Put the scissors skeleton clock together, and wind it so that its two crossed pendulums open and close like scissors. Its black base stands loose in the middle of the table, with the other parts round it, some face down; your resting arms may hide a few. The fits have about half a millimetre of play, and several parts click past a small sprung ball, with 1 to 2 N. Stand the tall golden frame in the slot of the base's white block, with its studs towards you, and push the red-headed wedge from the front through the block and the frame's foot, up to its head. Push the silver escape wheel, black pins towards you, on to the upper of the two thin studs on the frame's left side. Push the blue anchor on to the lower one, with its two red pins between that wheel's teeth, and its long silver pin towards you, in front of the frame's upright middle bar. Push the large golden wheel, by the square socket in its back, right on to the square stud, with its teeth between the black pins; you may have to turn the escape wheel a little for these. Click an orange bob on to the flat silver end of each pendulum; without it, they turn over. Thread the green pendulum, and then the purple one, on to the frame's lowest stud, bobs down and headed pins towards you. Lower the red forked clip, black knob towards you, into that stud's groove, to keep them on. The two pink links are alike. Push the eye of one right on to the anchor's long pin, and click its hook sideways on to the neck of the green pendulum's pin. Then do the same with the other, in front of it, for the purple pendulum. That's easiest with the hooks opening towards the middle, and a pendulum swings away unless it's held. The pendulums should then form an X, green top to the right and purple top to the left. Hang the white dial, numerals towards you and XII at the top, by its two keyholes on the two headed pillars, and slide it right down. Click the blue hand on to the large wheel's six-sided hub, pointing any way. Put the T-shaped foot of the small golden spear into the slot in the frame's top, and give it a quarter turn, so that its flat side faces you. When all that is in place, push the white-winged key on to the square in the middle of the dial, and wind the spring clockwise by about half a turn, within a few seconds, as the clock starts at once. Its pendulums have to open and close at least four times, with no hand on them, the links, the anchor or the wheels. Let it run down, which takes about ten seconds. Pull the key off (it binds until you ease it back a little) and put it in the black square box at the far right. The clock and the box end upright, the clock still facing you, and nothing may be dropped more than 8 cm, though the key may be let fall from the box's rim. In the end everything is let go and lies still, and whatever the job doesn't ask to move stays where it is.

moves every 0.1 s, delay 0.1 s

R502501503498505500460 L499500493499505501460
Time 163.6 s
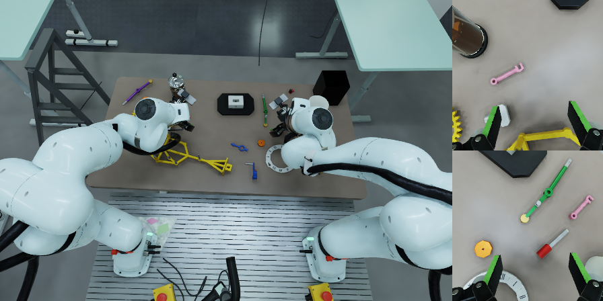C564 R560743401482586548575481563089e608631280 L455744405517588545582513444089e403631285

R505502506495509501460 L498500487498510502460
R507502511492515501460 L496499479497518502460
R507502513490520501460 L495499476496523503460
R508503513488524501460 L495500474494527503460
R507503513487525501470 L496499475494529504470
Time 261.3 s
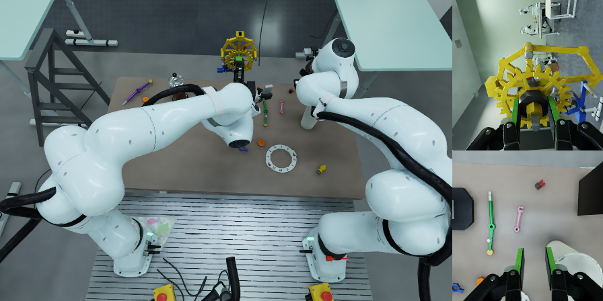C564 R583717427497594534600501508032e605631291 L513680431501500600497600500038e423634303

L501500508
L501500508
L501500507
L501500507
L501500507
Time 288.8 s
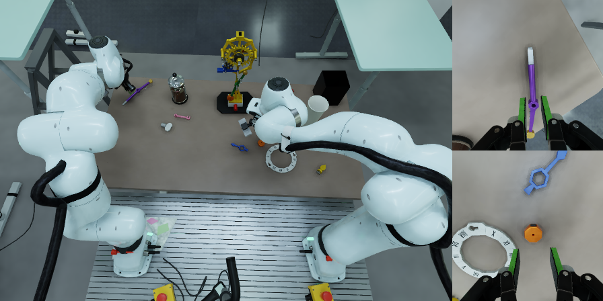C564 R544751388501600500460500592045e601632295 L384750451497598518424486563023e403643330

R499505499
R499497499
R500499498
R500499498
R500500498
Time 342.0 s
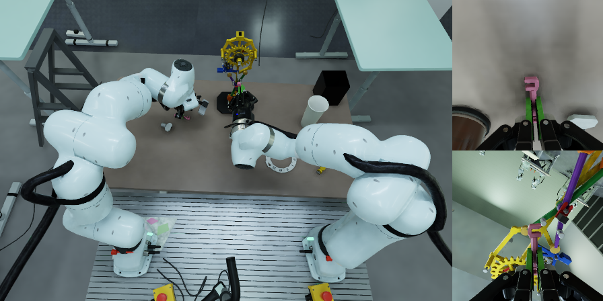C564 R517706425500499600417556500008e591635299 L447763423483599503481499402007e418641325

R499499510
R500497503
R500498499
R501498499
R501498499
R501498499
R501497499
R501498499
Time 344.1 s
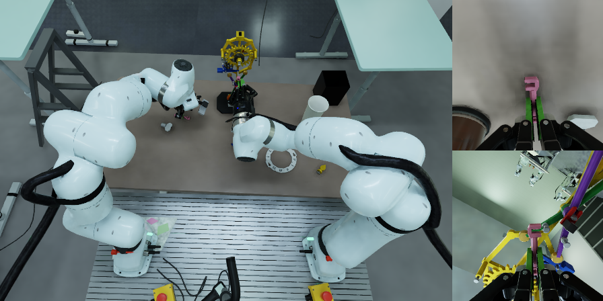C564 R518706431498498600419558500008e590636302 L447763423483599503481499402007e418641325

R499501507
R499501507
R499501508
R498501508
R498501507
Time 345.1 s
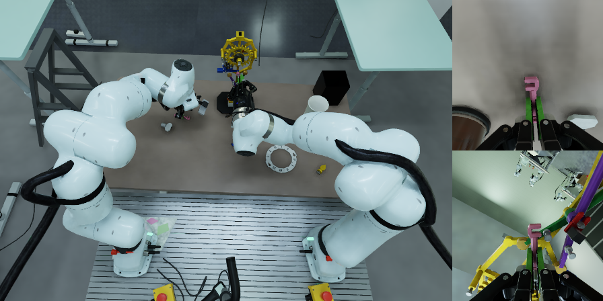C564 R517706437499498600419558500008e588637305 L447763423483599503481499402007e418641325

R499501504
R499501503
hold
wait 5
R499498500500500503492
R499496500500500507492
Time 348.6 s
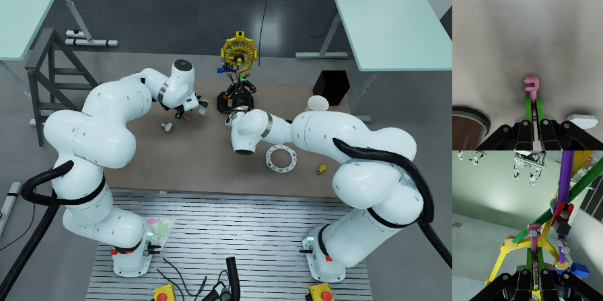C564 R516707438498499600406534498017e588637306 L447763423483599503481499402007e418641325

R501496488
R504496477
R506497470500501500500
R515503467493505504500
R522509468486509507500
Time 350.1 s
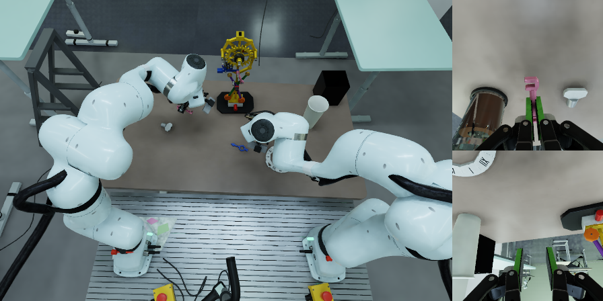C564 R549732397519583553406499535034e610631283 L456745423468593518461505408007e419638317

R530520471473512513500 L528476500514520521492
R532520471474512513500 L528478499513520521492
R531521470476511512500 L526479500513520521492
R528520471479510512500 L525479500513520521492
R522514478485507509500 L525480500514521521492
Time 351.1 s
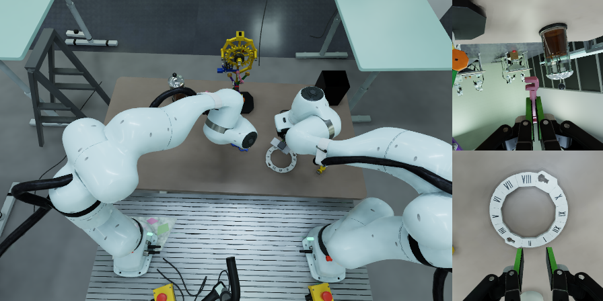C564 R569747377501600500419501559034e620631280 L485724422460532586408485463007e429638309

R500498501 L527479499514520521492
R500498501 L529478499513520521492
L531478499512520520492
L532477499512520519492
L527478498511517516492
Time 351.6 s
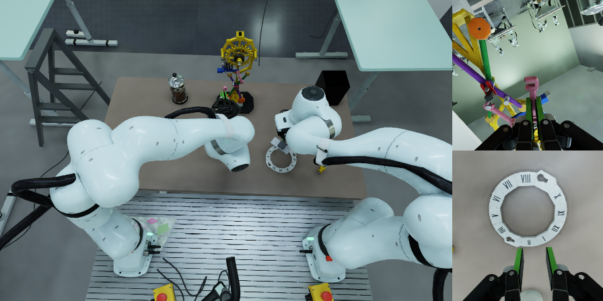C564 R569747378500600500419500559034e620631280 L501713422490499599411456491007e430637308

L523480498509513513492
L516486505506509510492
L511490511504507507492
L504496517501503503492
L502498517
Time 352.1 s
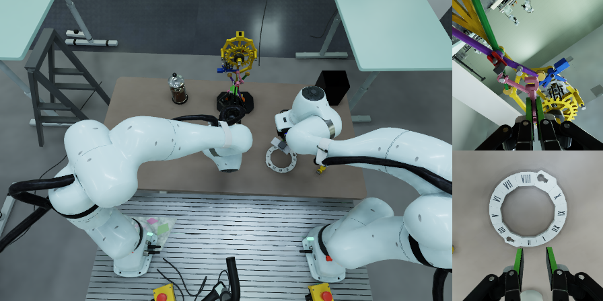C564 R569747378500600500419500559034e620631280 L509706425507489599418443499007e429637308

L501500510
L500500503
hold
hold
hold
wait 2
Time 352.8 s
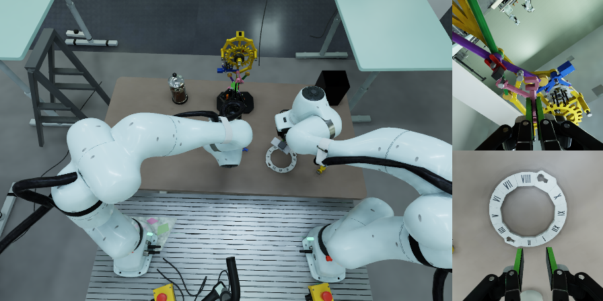C564 R569747378500600500419500559034e620631280 L510706427506489599417444499007e430638310

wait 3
L500499501
L501499503499500499492
L501499506
L500500508
L499501507
L501502507
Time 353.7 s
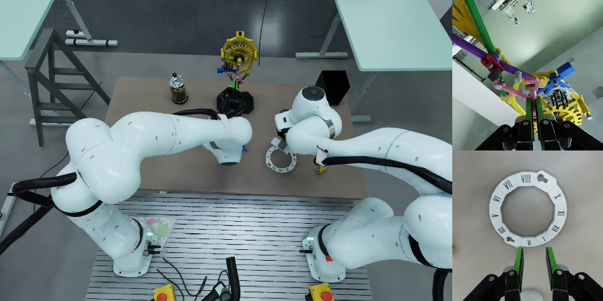C564 R569747378500600500419500559034e620631280 L509706429506490599417444500007e430638310

L501501508
L501501508
L501501508
L501501508
L500501508
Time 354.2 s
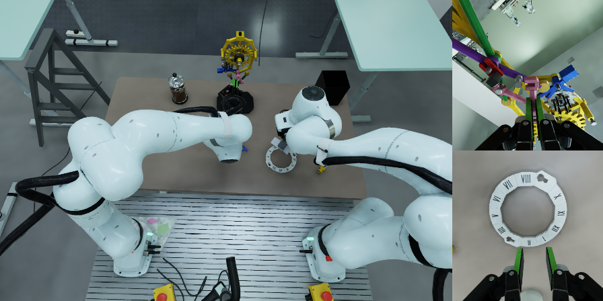C564 R569747378500600500419500559034e620631280 L510706432506490599417444500007e430639312

L500501507
L501500505
L501501503
L500501503
L500501502
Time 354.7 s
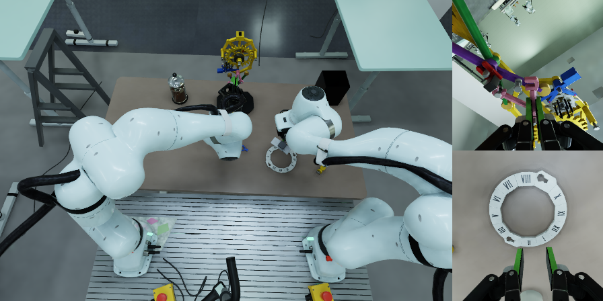C564 R569747378500600500419500559034e620631280 L509706434506490599417444500007e431639313

hold
hold
hold
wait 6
L501498500501500494492
L502496500501501489492
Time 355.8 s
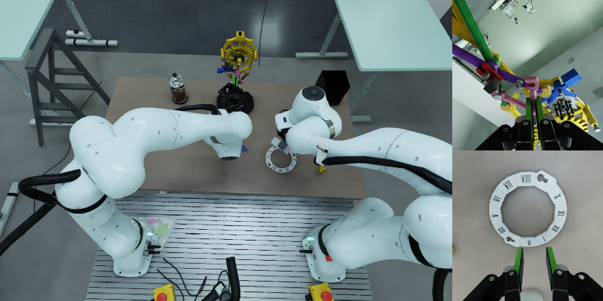C564 R569747378500600500419500559034e620631280 L510706434506489599415447500007e431640313

L502498500501500489492
L502500500501500492492
L502501500501500492492
L502501499500500492492
L501500499500500493492
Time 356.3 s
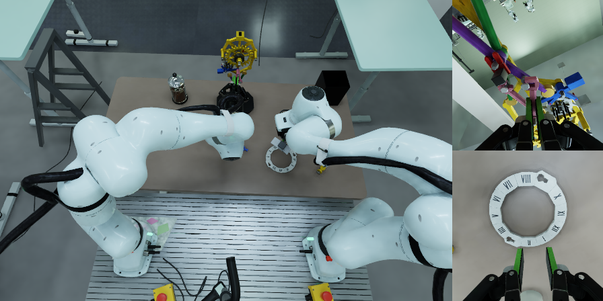C564 R569747378500600500419500559034e620631280 L511705434505487599407462500007e432640314

L501500499500499492492
L501502500500499496492
L501503500
L500503499
L500504499500500502492
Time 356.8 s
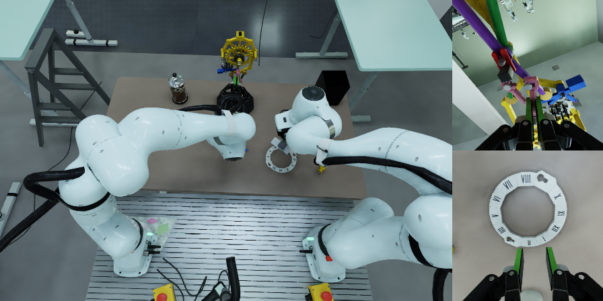C564 R569747378500600500419500559034e620631280 L511705434504487599405468499007e433641315

L500505499
L500506499
L500505499
L500502499
hold
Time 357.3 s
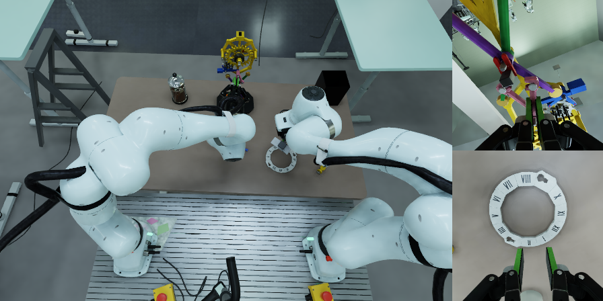C564 R569747378500600500419500559034e620631280 L511707434504487599406467499007e433641315

hold
hold
hold
hold
L500500500499500501514
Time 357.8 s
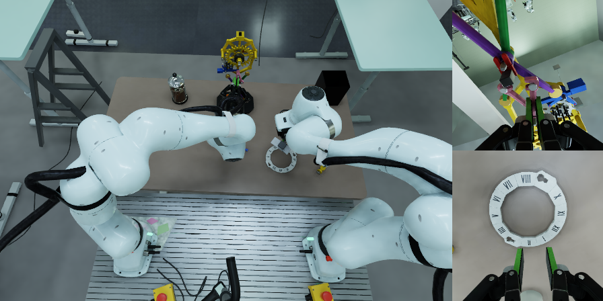C564 R569747378500600500419500559034e620631280 L511707434504487599406467499007e433641315

L500499500500500501508
L501499494500500500508
L499497489
L498497479
L497496475
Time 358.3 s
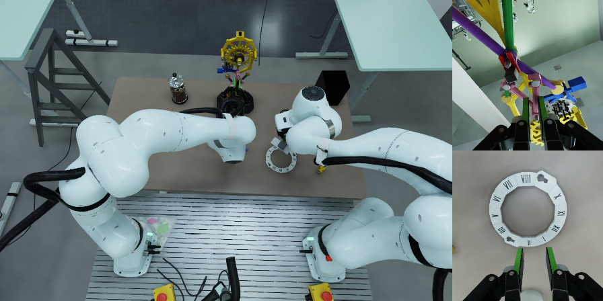C564 R569747378500600500419500559034e620631281 L512708430505487599406466500015e432640312

R490500500 L490494476
R480500500 L484492479
R470500501 L472489484
R467501502 L466486485
R474504502 L468488490
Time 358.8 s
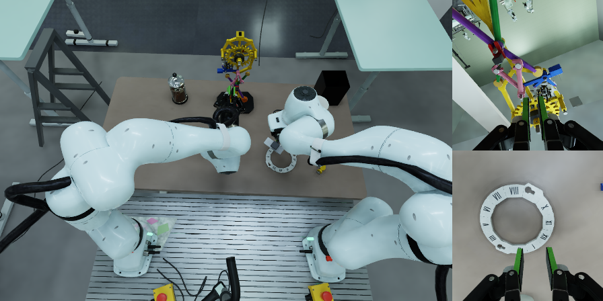C564 R558746377500600500419500559034e617631283 L502704420504487599406466499015e426636305

R482508501 L476490494
R492513502 L490495499
R496516501 L497497501
R498511501 L500497501
R499504501 L500497501
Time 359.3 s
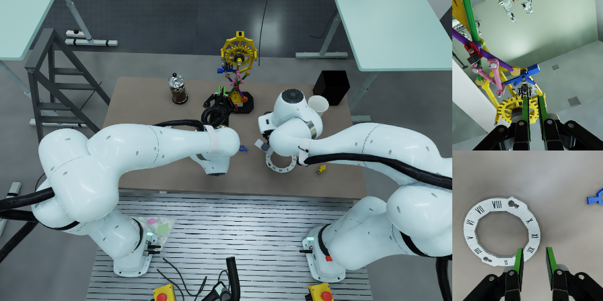C564 R554752377500600500419500559034e612631287 L496702418504487599406466500015e421633299

L500498501
L500498501
L500498501
hold
hold
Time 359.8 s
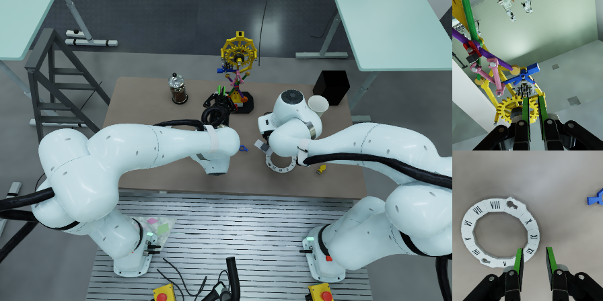C564 R554752378500600500419500559034e611631289 L496702418504487599406466499015e421633299

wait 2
R500512500
R500524500
R499530501
R499525502
R499514501
R500510500
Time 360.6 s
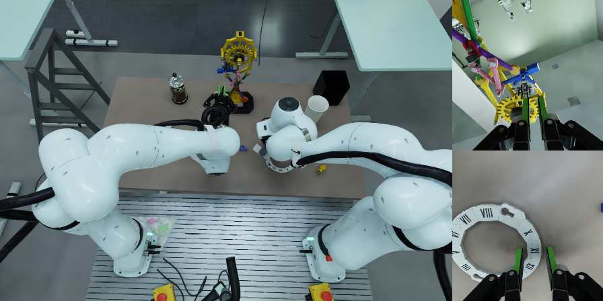C564 R553762378500600500419500559034e606631292 L496702418504487599406466499015e421633299

R500506500
R500505501
R500503501500500500465
R500503501500500500465
R500501501501500500469
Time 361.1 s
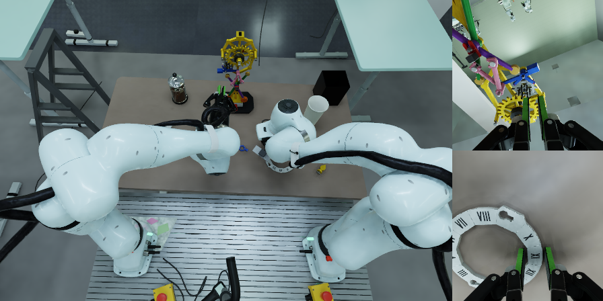C564 R554764377500600500419500559020e605631293 L496702418504487599406466499015e421633299

R500501501501500500480
R500501501501500500480
R500501501500500500480
hold
L494503500497497496519
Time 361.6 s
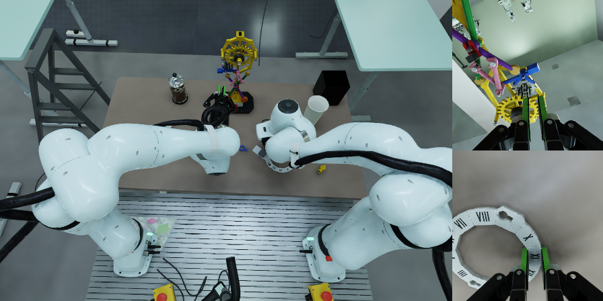C564 R553764378500600500419500559020e605631293 L496702418504487599406466499015e421633299

L489506499495494492519
L482510498492489485516
L478512496491486480506
L476513496491483477500
L476513496492482475500
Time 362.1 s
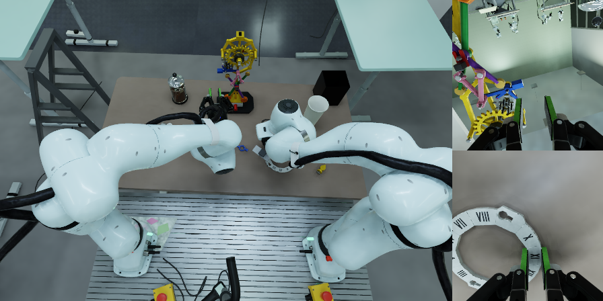C564 R553764378500600500419500559020e605631294 L487707418482502598402493482033e421633299

L477513497493481475500
L479513497494481475500
L481512497495480475500
L481512497496479476500
L482512497497478477500
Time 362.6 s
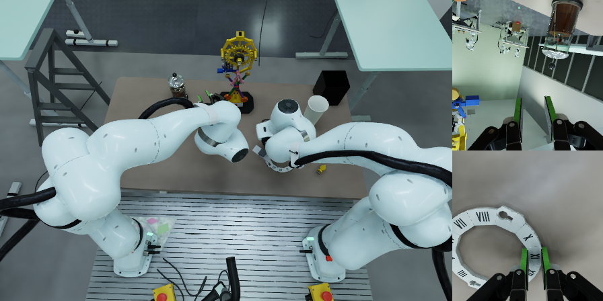C564 R553764378500600500419500559020e605631294 L476714416455527585421532448033e422634301

L483512497498478476500
L484511497500478477500
L484510497500477477500
R500493499 L485511497501476478500
R500486499 L486510497501476479500
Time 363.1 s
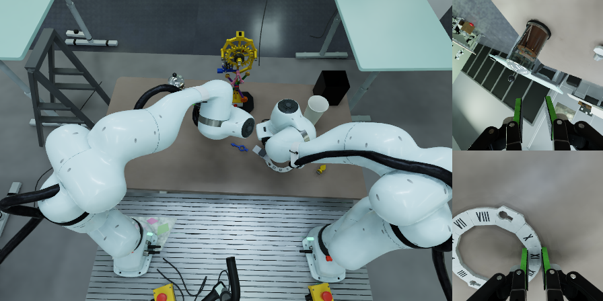C564 R553764378500600501419500559020e606631292 L467720415440550563468556424033e423635304

R499471500501500500490 L485509496503476480500
R499462500502500500490 L486510496503476480500
R491453507509502502490 L486510497503475481500
R483449515515504503490 L487510498503474481500
R475445521522505504490 L488510498504474482500
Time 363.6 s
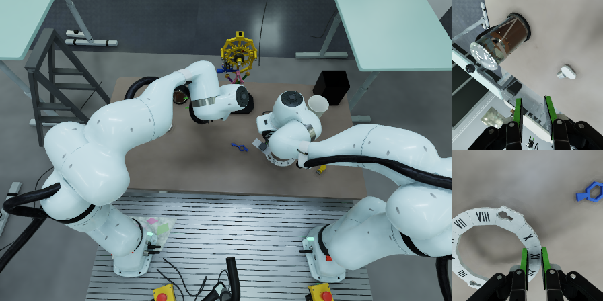C564 R549745383497599513421489560020e612631285 L459725414439570537526562426033e422635307

R474445524525506505490 L488509497505474483500
R472445527528506506490 L488509497505473483500
R474446526529507506490 L488509497505473483500
R474445526531507506490 L487508497505473484500
R474444527532507506490 L487508496505473485500
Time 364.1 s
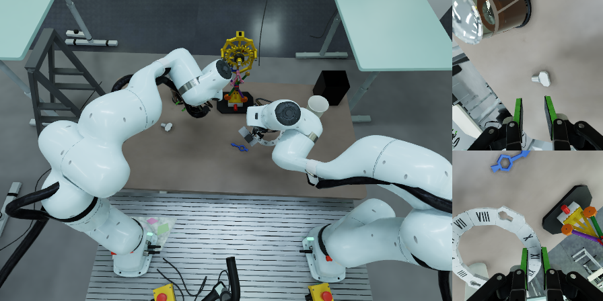C564 R533717397491580559430453553020e614631276 L452729414449585515574552457033e420635310

R475445527531508507490 L487509496504472486500
R485466517519505504490 L493506498503484491500
R484467517519505504490 L494505498503484492500
R491476512513504503490 L499502497503488494500
R482458519522505504490 L490504498502483492500
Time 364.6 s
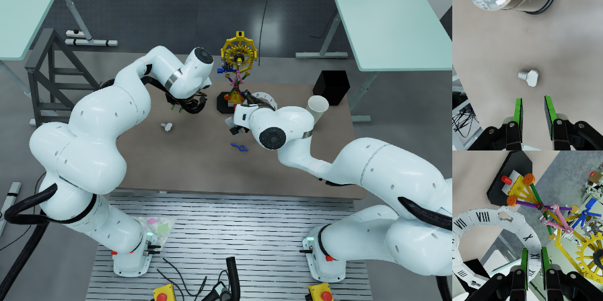C564 R523697406491551586439430536020e606631274 L447733413460592504591540490033e417635309

R477452524526506505490 L489507498504476489500
R469436530531507507490 L486510497504471487500
R469442528527506507490 L485509498505471487500
R477451524521505505490 L486509496504471488500
R481457519517503504490 L486509497504470489500
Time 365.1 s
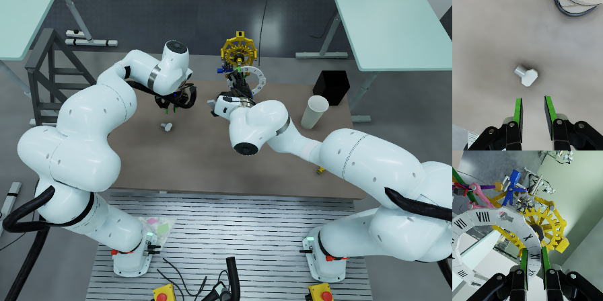C564 R511673419497511599447415508020e599631283 L439737412480598495590520539033e413634308

R488472517510503503490 L485510497503470489500
R492478519508502502490 L485510498503471489500
R497488518504501501490 L484511497503471489500
R500491517 L481511497503470489500
R501492508 L485511497502474491500
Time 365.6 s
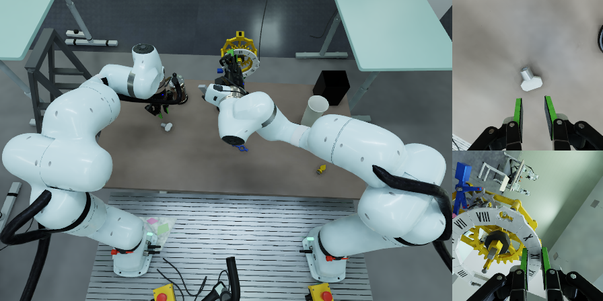C564 R507667428499501600449414501020e595632292 L430743412503600494557504582033e409633305

R501492502 L489511498502479493500
R500493498 L497514499501488496500
R501493498 L500518499501495497500
R502493499 L502512500
R502493499 L501504502
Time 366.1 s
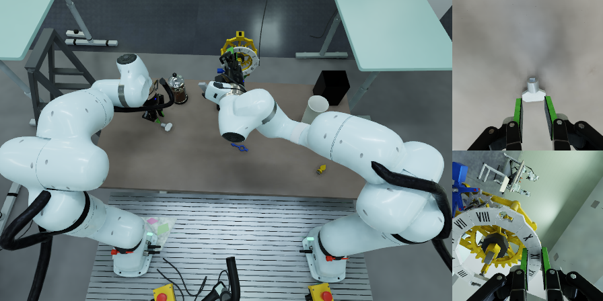C564 R507666429499501600449414500020e595633293 L427751411510599496540499592033e407633305

R501495499 L500497501
R501497499 L500497500
hold
hold
hold
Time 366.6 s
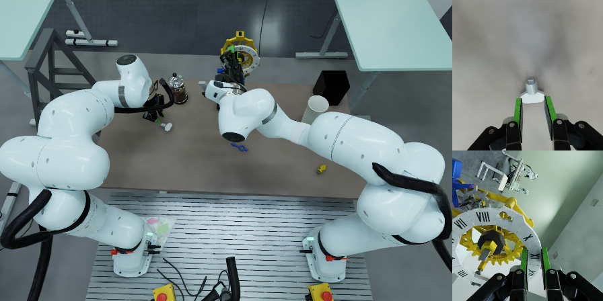C564 R507665429500500600450414500020e595633293 L427750411511599496540499592033e407633305

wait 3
R499500502
R499501504501501500490
R498501507
R497501509
R498500508
R499499508
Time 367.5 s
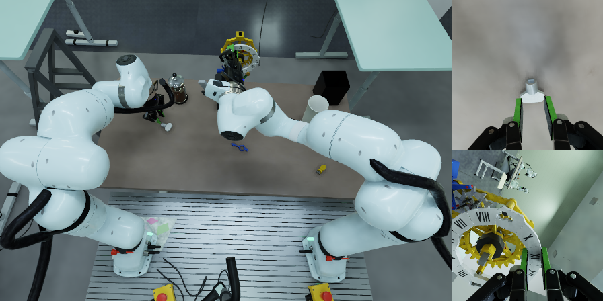C564 R507665431501499600450414499020e595633295 L427750411511599497540499592033e407633305

R499501508
R498500509
R499500508
R500501506
R499501503
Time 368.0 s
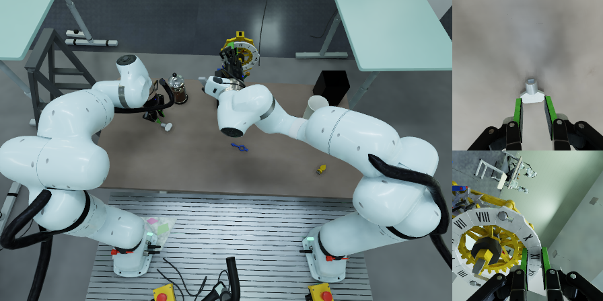C564 R507665434501499600450414499020e594633297 L427750411511599497539499592033e407633305

R499501502
R499502502
R499503502
R499505502
R500506501
R500506501
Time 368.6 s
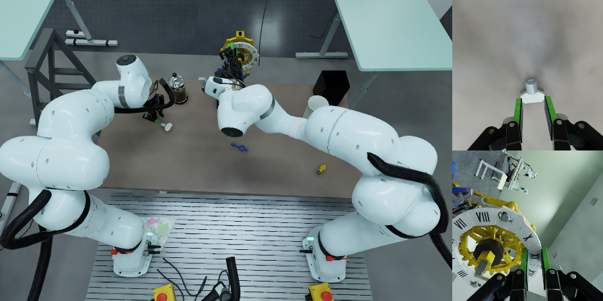C564 R507666434500499600450414499020e594634298 L427750411511599497539499592033e407633305

R501506500
R500504501
R500502501
R500502501
R500502501
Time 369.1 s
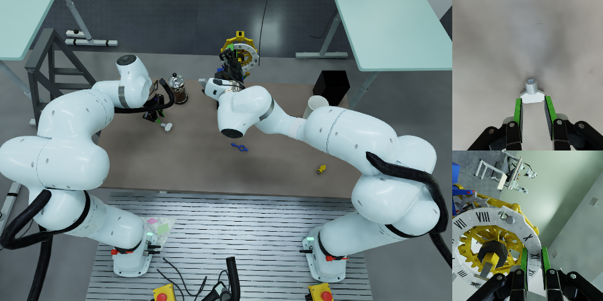C564 R507667434500499600449414499020e594634298 L427750411511599497540499592033e407633305

R500502501
R500502501
R501502501
R501502501
R500501500500500500514
R500500500500500500509
R501500500500500500509
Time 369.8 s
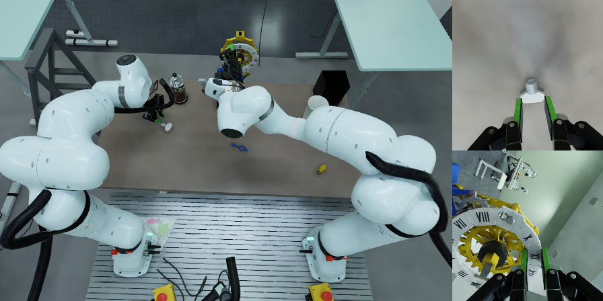C564 R507668435501499600450414499027e594634298 L427750411511599497540499592033e407633305

R500498499
R499496491
R500497485
R501498475
R502499469500501500500
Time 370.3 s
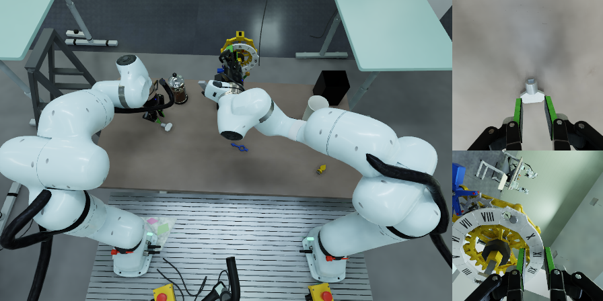C564 R507668430500499600450414499029e595633295 L427750411511599497540499592033e407633305

R504510468494502501500
R507520469489503502500
R510536471480504503500
R511547470475505504500
R511551471470506505512
